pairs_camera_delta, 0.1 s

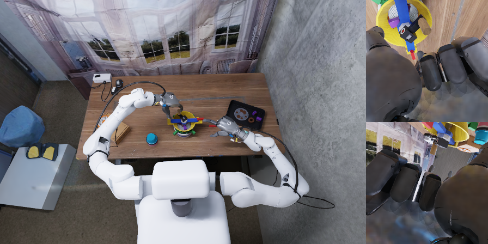R 162 37 1214, -63 6 78, 43 86 28, 92, tips -66 -117 229, -63 -231 227, -17 -148 130, 6 -146 128, 25 -145 122. L -54 -53 1229, -7 40 91, 74 -60 32, 72, tips -88 126 220, -90 211 218, -37 148 124, -17 150 123, 3 155 118. Camera 1335, -1 -46 -89

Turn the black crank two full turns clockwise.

R: position x=+31 y=-1 z=-12 rotation rx=+0.0 ry=+0.3 rz=+0.2 grip=+2 thumb thumb_x=+0 thumb_y=-1 thumb_z=+0 middle middle_x=+0 middle_y=+0 middle_z=+0 ring ring_x=+0 ring_y=+0 ring_z=+0 | L: position x=-28 y=+16 z=+24 rotation rx=-3.4 ry=+2.5 rz=-2.9 grip=+3 thumb thumb_x=+0 thumb_y=+1 thumb_z=+0 index index_x=+0 index_y=-1 index_z=+0 middle middle_x=+0 middle_y=+0 middle_z=+0 ring ring_x=+0 ring_y=+0 ring_z=+0
